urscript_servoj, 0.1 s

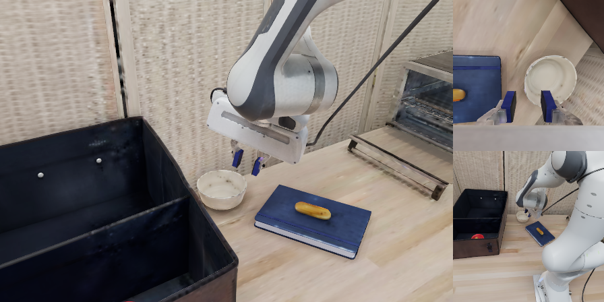R joints 5 14 7 -144 17 167 96, 497 98 119, 16 13 -98, 82 53 21, 32. Camera -89 508 559, 74 -46 -50, -52 -85 0
servoj([0.0832, 0.2388, 0.1136, -2.5054, 0.3001, 2.9190, 1.6770])
rq_move(152)

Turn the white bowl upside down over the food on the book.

servoj([0.0864, 0.3588, 0.1117, -2.4820, 0.3262, 3.0350, 1.6896])
rq_move(156)
